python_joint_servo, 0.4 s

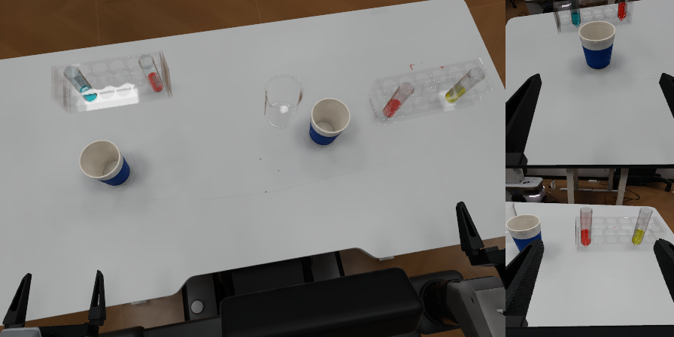R joints -2 11 -7 -7 3 -2, 139 -333 209, 100 2 -2, 2 -100 3, 89. L joints 7 13 -3 -3 -14 5, 140 312 172, 98 -11 -16, -12 -99 -8, 95. Camera 84 38 720, 32 -5 -95, -17 -99 0
right.servo_j([-0.027, 0.194, -0.115, -0.124, 0.053, -0.034])
right.gripper.move(0.089)
left.servo_j([0.126, 0.233, -0.054, -0.053, -0.242, 0.093])
left.gripper.move(0.095)

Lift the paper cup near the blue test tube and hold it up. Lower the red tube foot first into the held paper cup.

right.servo_j([-0.100, 0.681, -0.076, -0.457, 0.178, -0.056])
right.gripper.move(0.074)
left.servo_j([0.456, 0.770, -0.118, -0.184, -0.672, 0.353])
